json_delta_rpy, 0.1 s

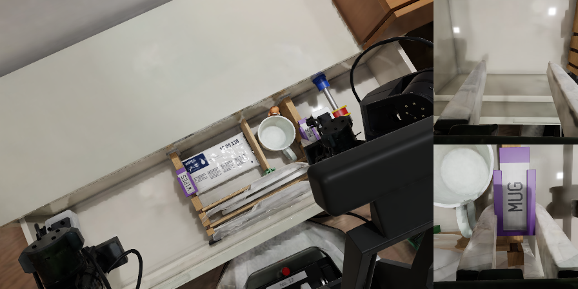R 317 -177 -105, 50 2 -86, 3 -100 0, 34. L 275 349 102, 34 2 -94, 5 -100 0, 59. Camera 251 119 762, 17 -7 -98, -40 -92 0

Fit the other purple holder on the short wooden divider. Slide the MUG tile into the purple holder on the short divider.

{"right": {"position": {"x": -0.8, "y": -1.4, "z": -3.0}, "grip": 0.00}, "left": {"grip": 0.61}}
